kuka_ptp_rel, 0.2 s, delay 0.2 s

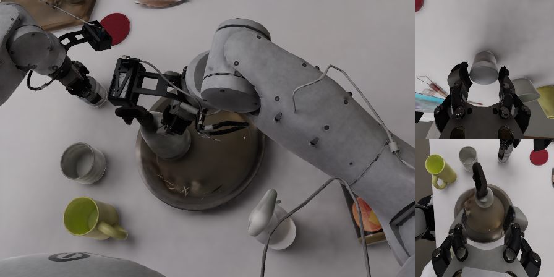R joints -37 -63 33 -99 -31 -27 64, 391 51 190, 6 68 -73, 99 -11 -2, 83. L joints 26 -59 -25 -51 33 -28 -73, 503 313 44, 0 1 -100, -71 -70 -1, 62. Camera 130 -225 859, 29 27 -92, 8 -96 -26

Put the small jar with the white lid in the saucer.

R: PTP_REL {A1 -1.71, A2 2.31, A3 1.34, A4 -0.96, A5 -0.14, A6 1.95, A7 0.50}
R: GRIP(84.2)
L: PTP_REL {A1 -2.19, A2 0.21, A3 -0.21, A4 -2.58, A5 -2.41, A6 0.45, A7 -4.05}
L: GRIP(45.7)
